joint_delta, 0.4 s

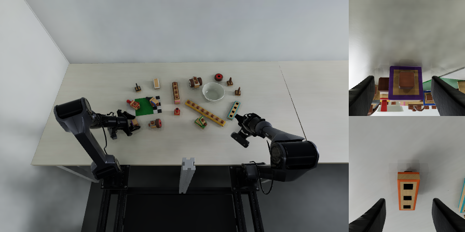R joints 7 79 -24 -42 27 -97, 241 -355 77, 34 -31 -89, 69 73 1, 51. L joints 22 112 -33 -80 46 -23, 286 246 21, 35 -62 -70, 87 49 0, 65. Camera -170 16 934, 48 1 -88, 2 -100 0

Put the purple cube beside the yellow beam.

R500500500500500500501 L499506502506498505499
